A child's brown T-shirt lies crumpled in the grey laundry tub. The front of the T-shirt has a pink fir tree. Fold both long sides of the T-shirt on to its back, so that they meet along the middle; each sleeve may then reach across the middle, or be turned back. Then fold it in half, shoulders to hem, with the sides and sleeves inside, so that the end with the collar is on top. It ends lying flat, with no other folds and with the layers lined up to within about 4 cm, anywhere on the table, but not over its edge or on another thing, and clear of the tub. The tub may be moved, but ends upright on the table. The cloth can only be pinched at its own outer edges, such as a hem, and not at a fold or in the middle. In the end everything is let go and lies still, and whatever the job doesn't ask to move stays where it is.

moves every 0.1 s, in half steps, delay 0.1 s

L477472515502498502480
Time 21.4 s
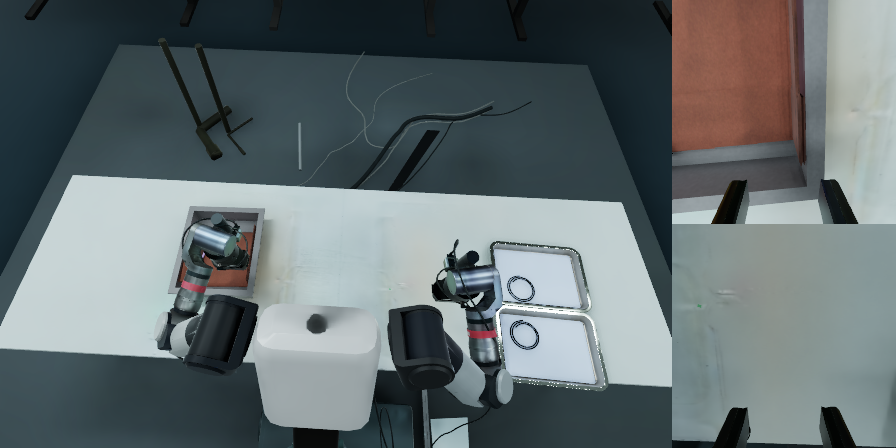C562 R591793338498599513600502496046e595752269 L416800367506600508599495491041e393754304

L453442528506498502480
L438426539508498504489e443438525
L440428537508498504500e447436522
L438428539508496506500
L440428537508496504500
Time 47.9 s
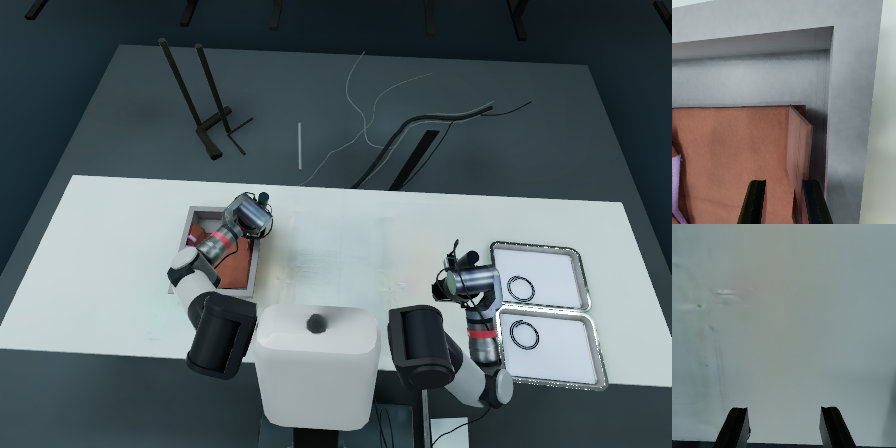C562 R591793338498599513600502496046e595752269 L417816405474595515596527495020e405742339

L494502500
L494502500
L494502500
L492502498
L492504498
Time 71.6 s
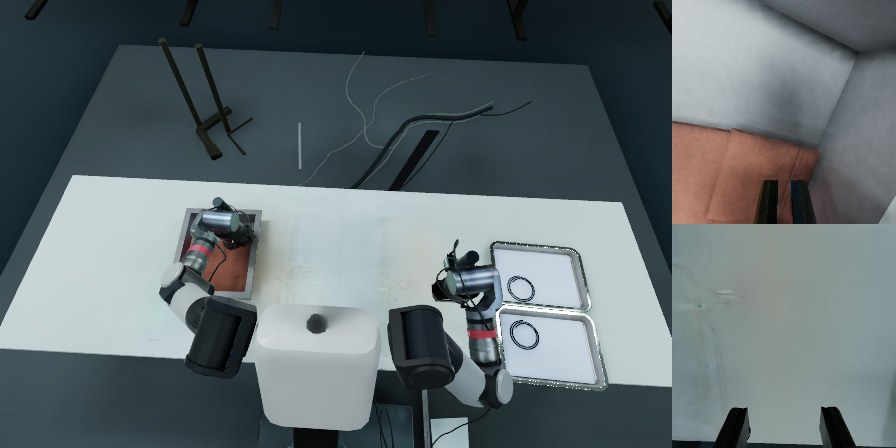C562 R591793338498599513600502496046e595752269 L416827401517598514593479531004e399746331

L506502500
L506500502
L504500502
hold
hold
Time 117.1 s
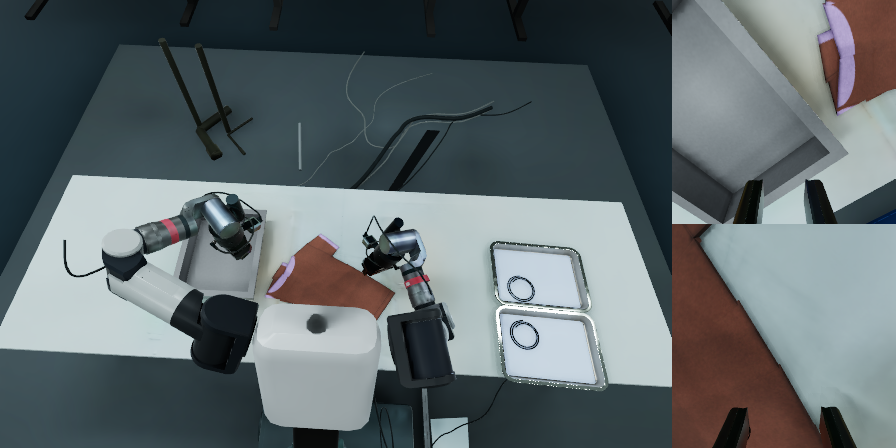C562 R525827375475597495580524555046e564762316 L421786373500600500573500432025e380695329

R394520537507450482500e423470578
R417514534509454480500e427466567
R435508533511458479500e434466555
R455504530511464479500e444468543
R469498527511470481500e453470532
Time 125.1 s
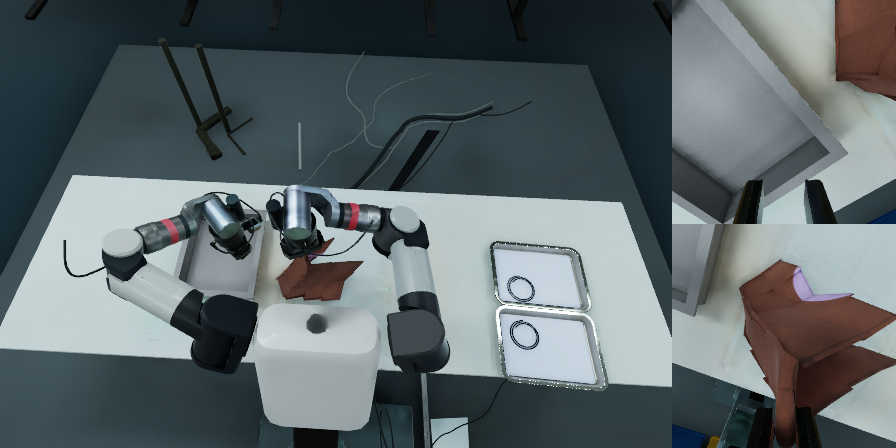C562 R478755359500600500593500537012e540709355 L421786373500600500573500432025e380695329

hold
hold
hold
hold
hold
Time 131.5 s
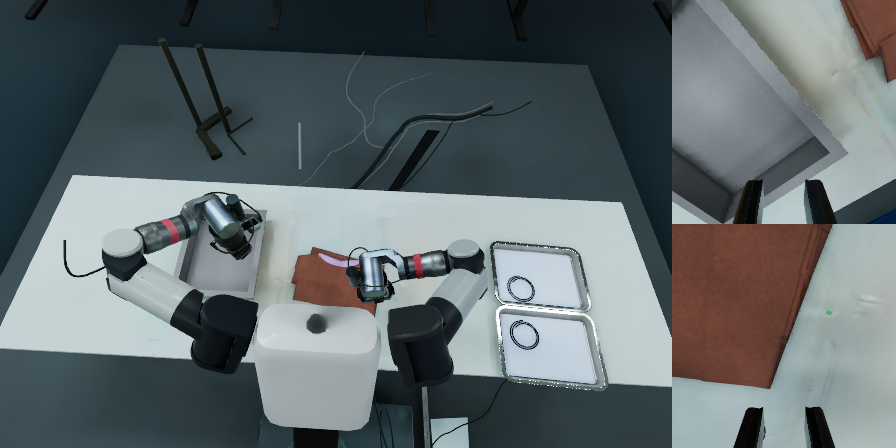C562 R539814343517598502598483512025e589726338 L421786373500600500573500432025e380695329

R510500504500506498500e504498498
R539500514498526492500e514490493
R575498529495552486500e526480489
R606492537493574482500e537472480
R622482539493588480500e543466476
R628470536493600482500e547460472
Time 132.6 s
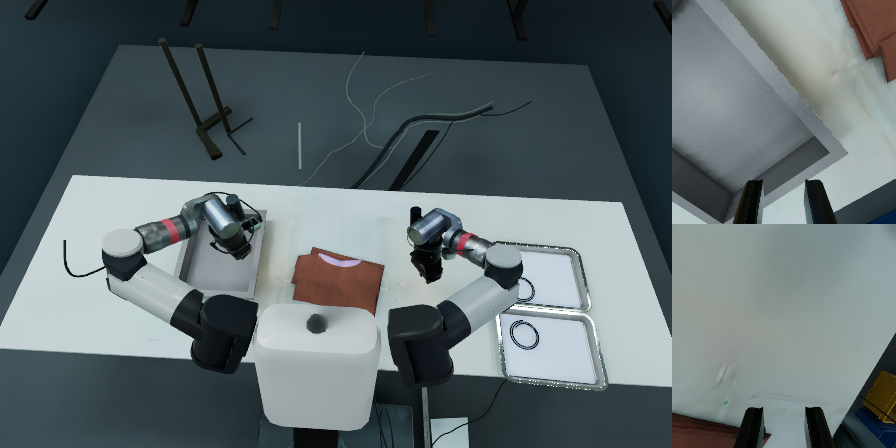C562 R584800356510593466526464410025e604712328 L421786373500600500573500432025e380695329

R535474514502538500500e513482485
R514490505502516500500e506494492
hold
hold
hold
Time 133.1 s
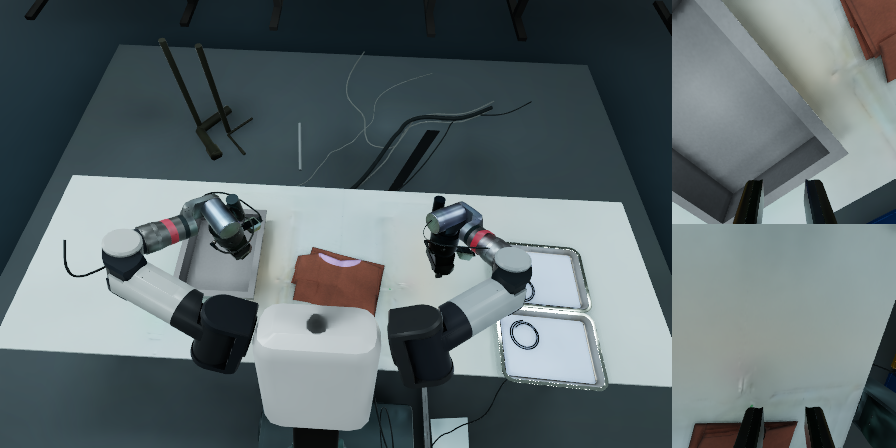C562 R588796358504594466511466407025e607709325 L421786373500600500573500432025e380695330

hold
L500502500e502502504
L502502504500496502500e502504506
L504506508500492502500e504506510
L509508512500488500500e507510514
L511510514500484500500e509512516
L513512517500480502500e511514520
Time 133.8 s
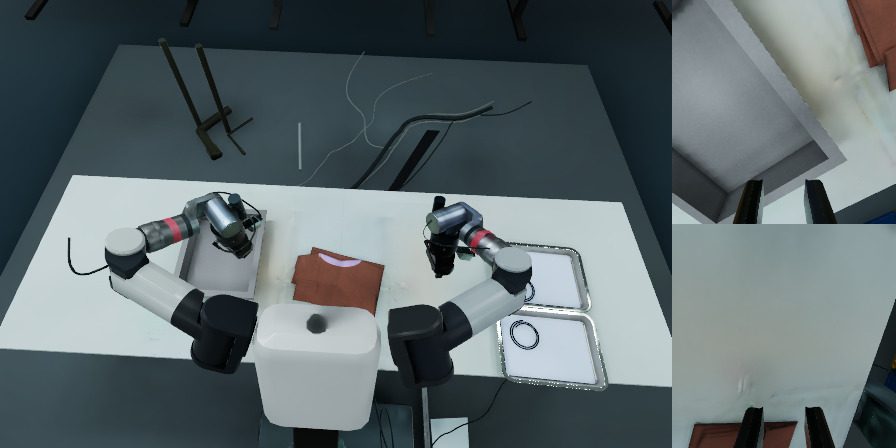C562 R588796358504594466511466407025e607709325 L422788375500600500579500439025e382697332

L513516519500476502500e515518521
L517518523500474500500e515518523
L519520525500470502500e519520525
L521522525502468502500e521524527
L523522525502466502500e523524527
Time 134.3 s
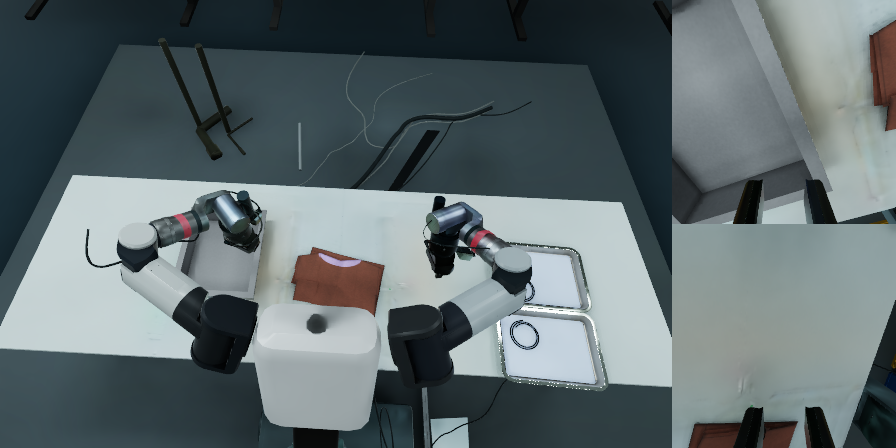C562 R588796358504594466511466407025e607709325 L426793381498600501594502466025e387703338

L525524525500462502500e525526529
L529526527500460502500e529528531
L533528527502460502500e533530529
L535528526502458502500e535530528
L537530524502456502500e537530528
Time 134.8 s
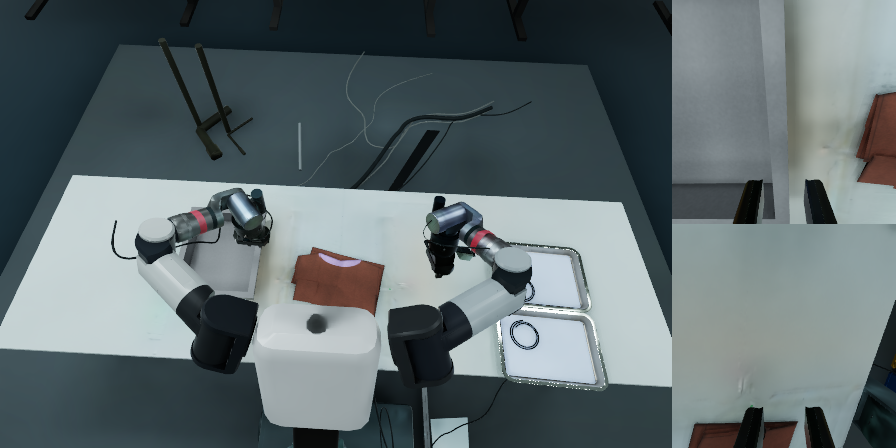C562 R588796358504594466511466407025e607709325 L433800388496600501600504505025e394710345

L537530522502454502500e539532526
L539532520500454502500e541532526
L541532518502454504500e545532524
L543532516502452504500e547532522
L545532512502452504500e547532520
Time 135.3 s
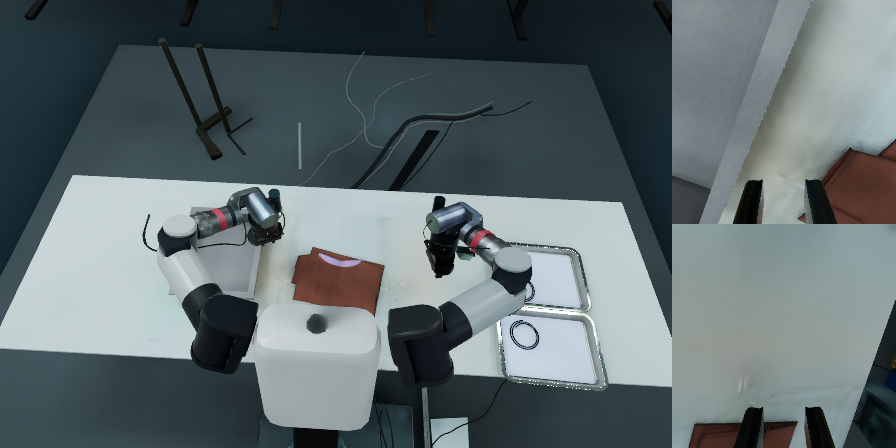C562 R588796358504594466511466407025e607709325 L442807392493600500589506545025e404717351

L545530512502452504500e549530518
L546530508502454502500e549530516
L544530506504454504500e549528512
L544530502504454504500e548528510
L546528500502456504500e550526508
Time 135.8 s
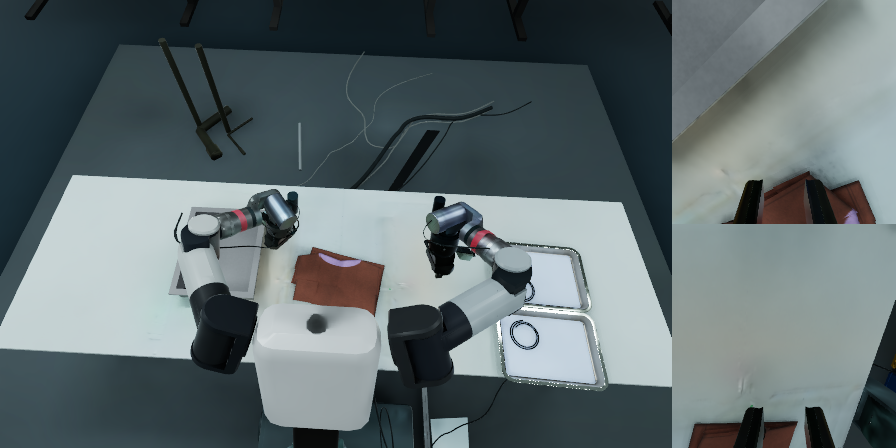C562 R588796358504594466511466407025e607709325 L454815395490600499557506582025e417725355

L542526498502458504500e550526506
L544524496504458504500e548524504
L542524494504460504500e546522502
L540524492504464504500e546520500
L536520492504464506500e544518500
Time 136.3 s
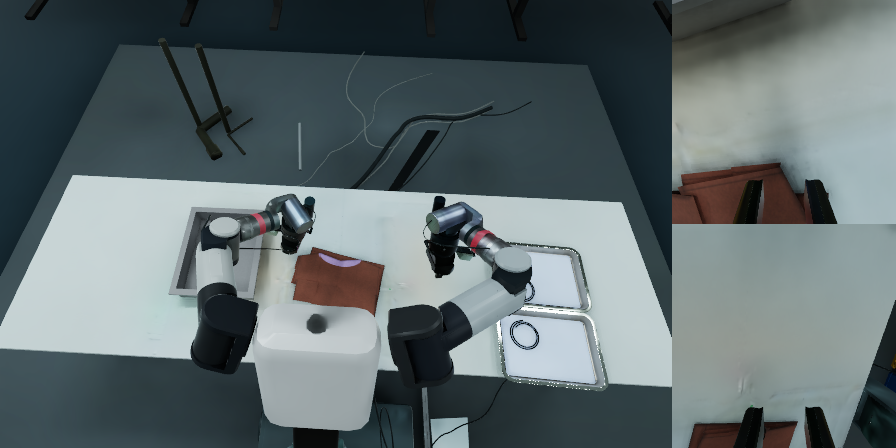C562 R588796358504594466511466407025e607709325 L463821394488599499525504597025e427730355

L534518490502466506500e542516498
L532516491502470504500e538514496
L530514493504474504500e532512497
L526512493504476502500e528510497
L524510491502480502500e524510497
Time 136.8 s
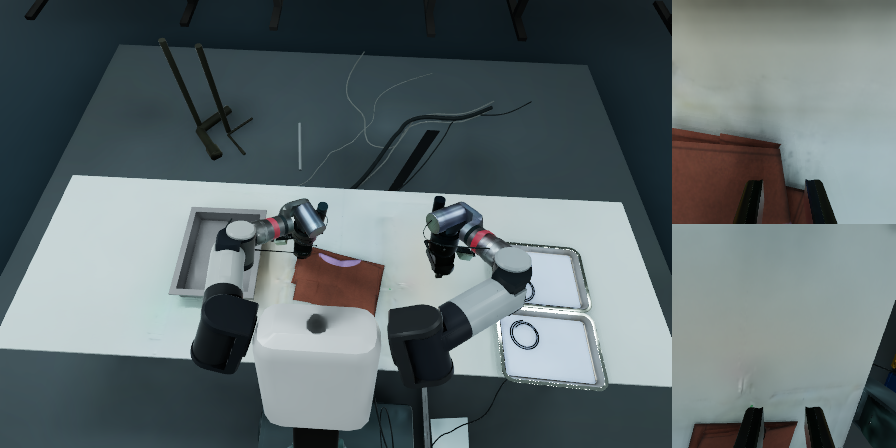C562 R588796358504594466511466407025e607709325 L471825392484599498497502600025e436733355

L518508493502482502500e522508497
L518506493502486502500e518506497
L512506495502492502500e514504497
L508504496e510504498
Le504502500
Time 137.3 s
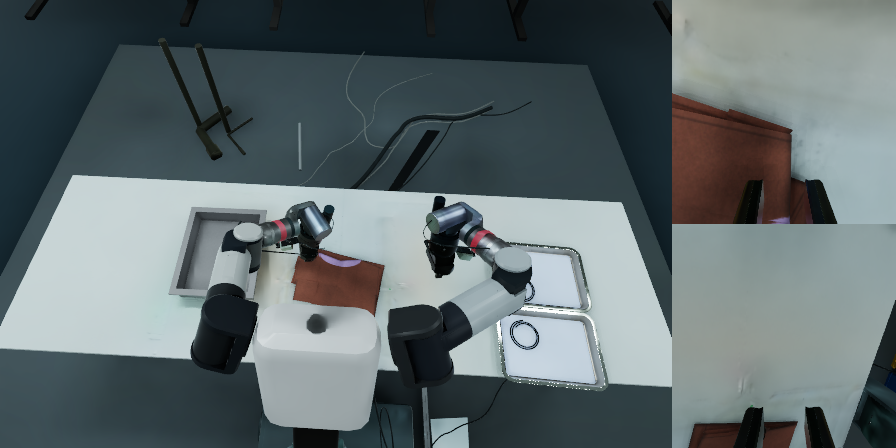C562 R588796358504594466511466407025e607709325 L474826391483599498486500599025e440735354

hold
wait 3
L502502500
L500504500
L498504500
L498506500
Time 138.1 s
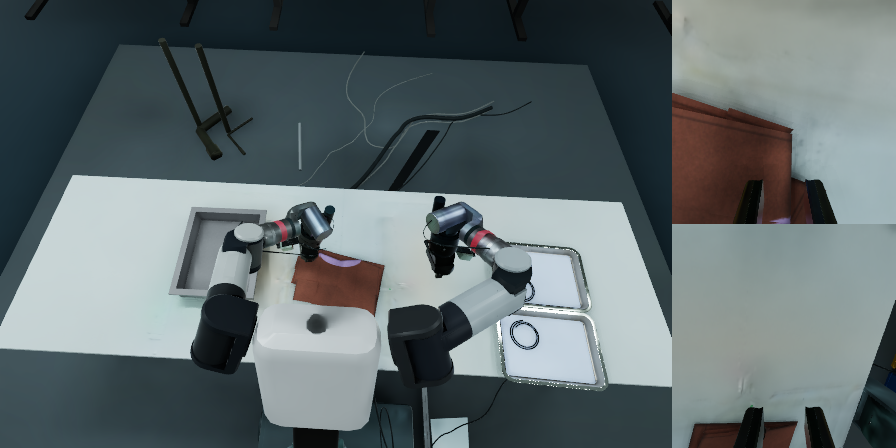C562 R588796358504594466511466407025e607709325 L474827390483599498486500599025e441735354

L498506500
L498506500
L498506500
L496506500
L498506500
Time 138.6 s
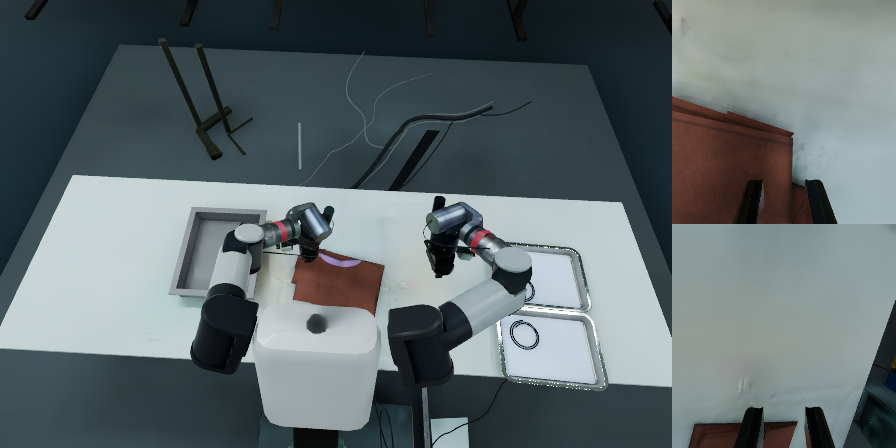C562 R588796358504594466511466407025e607709325 L473828390483599497486500599025e441735354

L498506500
L498506500
L496506500
L496506500
L498506502
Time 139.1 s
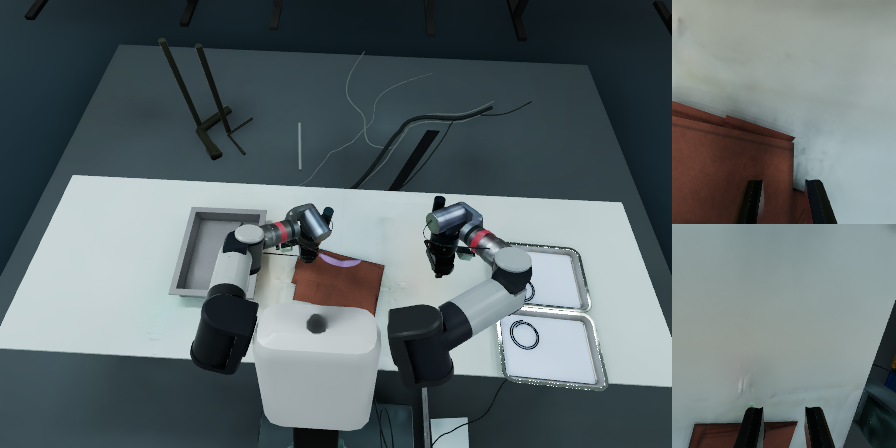C562 R588796358504594466511466407025e607709325 L473829390483599497486500599025e441736353

L498506502
L498506500
L496506500
L498504500
L498504500
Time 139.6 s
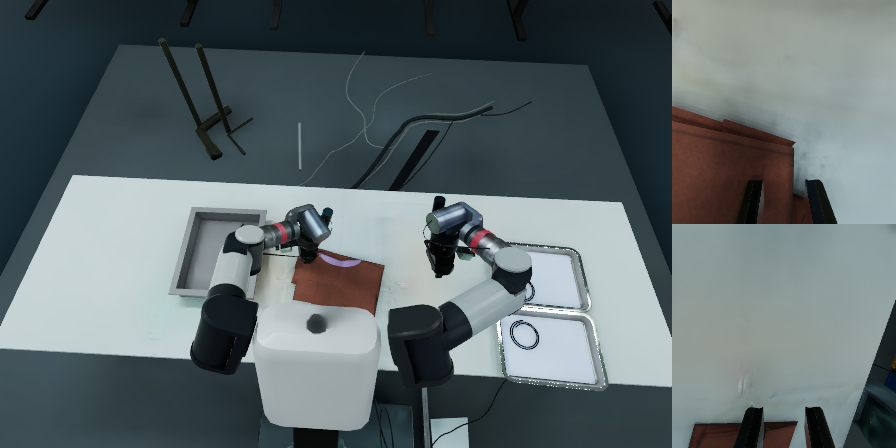C562 R588796358504594466511466407025e607709325 L472830390483599497486500599025e441737353

L500504502
L500506502
L500506500
L500506500
L500506500
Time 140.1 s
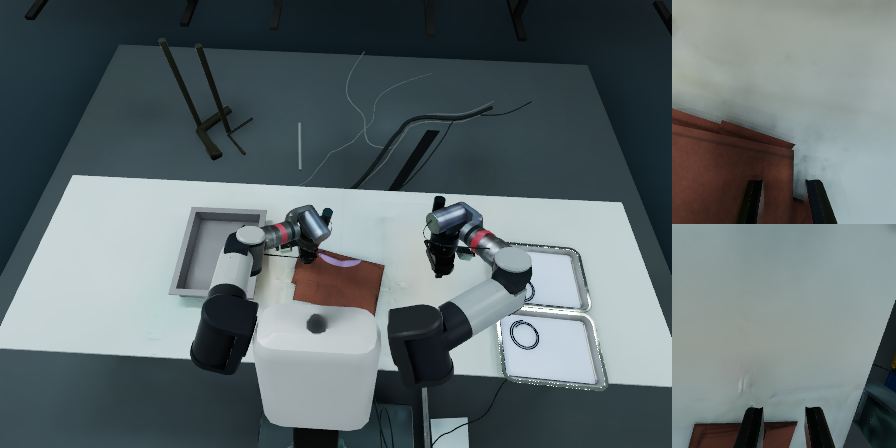C562 R588796358504594466511466407025e607709325 L472831390483599497486500599025e441737353

L500506500
L500506500
L500508500
L500508500
L500500500
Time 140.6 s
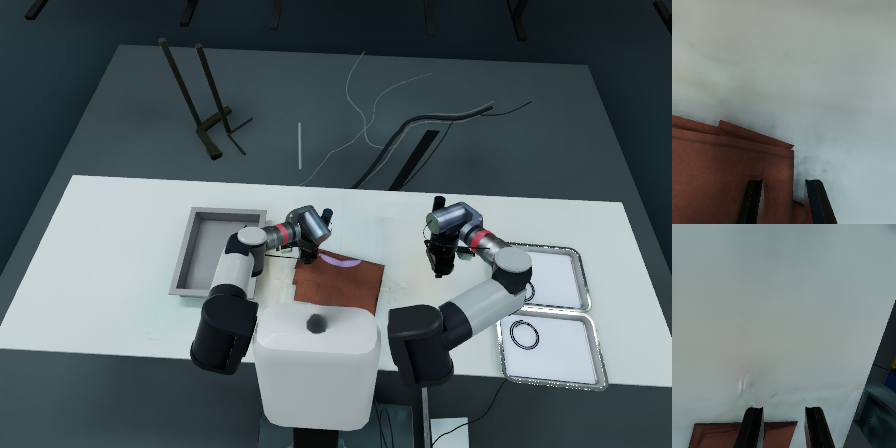C562 R588796358504594466511466407025e607709325 L472832390483599498486500599025e442737353

L500500500
hold
hold
hold
L498500500500500500475
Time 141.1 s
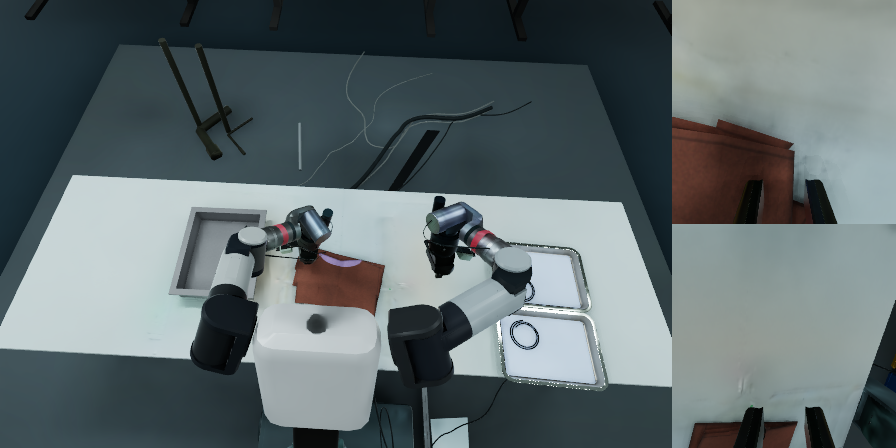C562 R588796358504594466511466407025e607709325 L472832390483599498486500599019e442738353

L498500500500500500475
L500502500500500500488
L498502500500500500489
L500500500500500500489
L500500500500500500489
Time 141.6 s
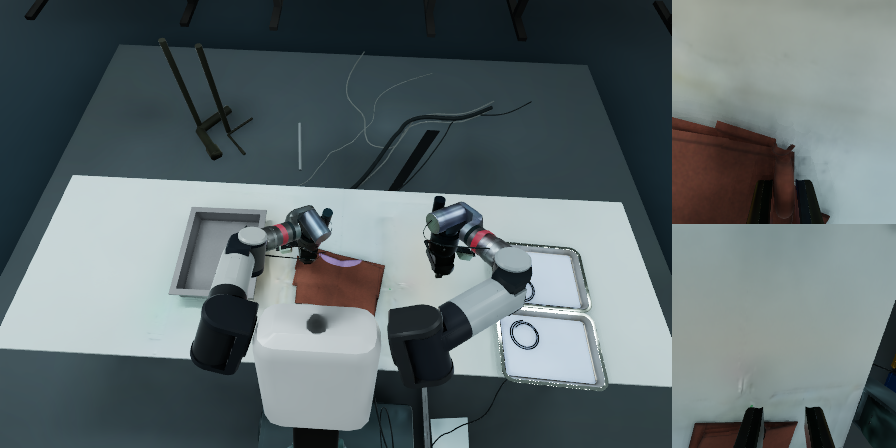C562 R588796358504594466511466407025e607709325 L472832390483599498486500599012e439736353

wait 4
L500466500504500496490
L500430500506500490490
L496412506507502488490
L498410506509502488490
L500410504509502488490
